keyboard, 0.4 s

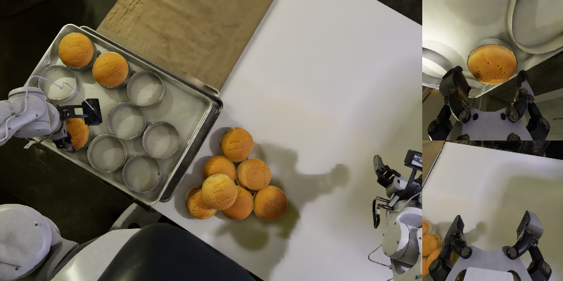R 477 977 91, 23 59 78, 96 2 -30, 119. L -404 1080 190, 0 100 0, 23 0 -97, 100. Camera 1155, 0 99 15, 100 0 0

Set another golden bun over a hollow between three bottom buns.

L> f7
